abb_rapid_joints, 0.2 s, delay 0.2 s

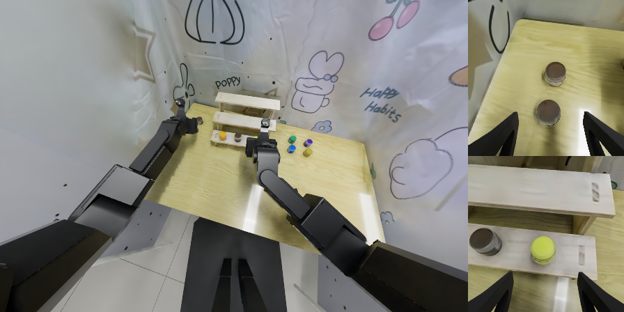R joints -11 9 47 -103 1 -50 62, 530 -73 121, 76 -3 -65, -5 -100 -1, 60. L joints 20 -24 -26 81 29 14 -40, 661 244 86, 77 -7 -64, -9 -100 0, 59. Torso joints 49. Base. Camera 218 26 573, 48 0 -88, 3 -100 1
T_ROB_R: MoveAbsJ [-11.4,8.9,46.7,-102.8,1.2,-50.3,61.7], vmax, fine, tool0;
T_ROB_R: g_MoveTo 59.5;
T_ROB_L: MoveAbsJ [20.3,-23.9,-25.7,81.3,29.3,14.2,-40.4], vmax, fine, tool0;
T_ROB_L: g_MoveTo 59.3;
Set_torso [49.1];
Set_base [0.0,0.0,0.0];

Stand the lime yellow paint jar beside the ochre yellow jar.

T_ROB_R: MoveAbsJ [-12.1,8.4,47.4,-102.2,1.5,-50.5,61.8], vmax, fine, tool0;
T_ROB_R: g_MoveTo 60.3;
T_ROB_L: g_MoveTo 60.3;
